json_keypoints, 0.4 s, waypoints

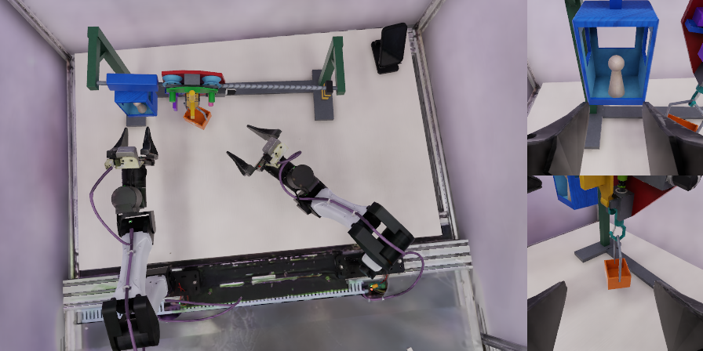R 357 41 234, 66 73 18, 75 -67 0, 86. L 396 303 278, 99 -5 14, -5 -100 0, 49. Camera 40 21 1391, 19 -3 -98, -10 -99 1
{"right": {"points": [278.5, -47.2, 212.6, 317.6, 76.3, 233.7, 396.7, 5.5, 234.1]}, "left": {"points": [277.6, 309.7, 261.1, 394.3, 268.7, 278.6, 398.1, 337.8, 278.4]}}

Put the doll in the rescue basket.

{"right": {"points": [278.5, -47.2, 212.1, 317.7, 76.2, 233.3, 396.7, 5.6, 233.7]}, "left": {"points": [350.5, 307.1, 262.9, 467.1, 271.9, 281.0, 470.6, 327.4, 281.2]}}
